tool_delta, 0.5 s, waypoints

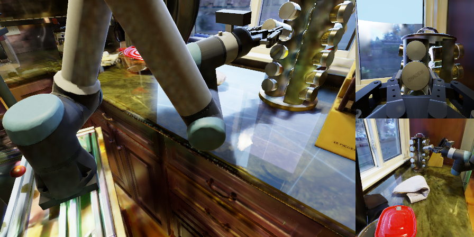R 255 103 570, 85 -13 51, 51 0 -86, 41. Camera 355, -3 57 82, 100 5 0

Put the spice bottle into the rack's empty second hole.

R497500507500498500460
